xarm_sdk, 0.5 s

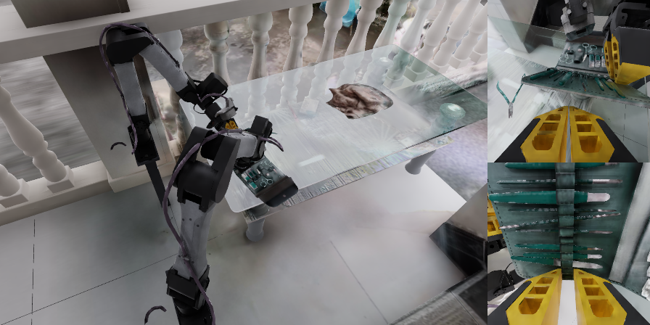R 266 65 49, -12 66 -74, 18 -72 -67, 12. L 310 153 55, 37 -79 -50, -91 -42 0, 0. Camera 39 -555 791, 26 59 -76, 92 -40 0
right.set_servo_cartesian([266.2, 65.2, 49.3, -138.1, -1.8, 12.6])
right.set_gripper_position(108)
left.set_servo_cartesian([310.3, 153.2, 55.4, 179.8, -60.0, -64.8])
left.set_gripper_position(0)

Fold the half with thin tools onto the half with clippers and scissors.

right.set_servo_cartesian([268.3, 57.9, 66.3, -137.4, -1.8, 12.6])
right.set_gripper_position(510)
left.set_servo_cartesian([311.0, 147.6, 64.8, 179.8, -59.8, -64.4])
